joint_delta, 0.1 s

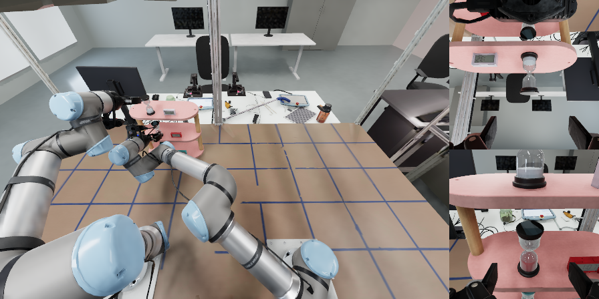R joints 146 -27 38 -153 -142 32, 609 367 277, 93 -5 -37, -5 -100 0, 88. L joints -63 -69 -115 -26 62 -165, 559 374 517, 88 -5 -47, 6 100 0, 88. Camera -123 -47 917, 68 0 -73, 0 -100 0

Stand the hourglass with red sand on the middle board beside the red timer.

done
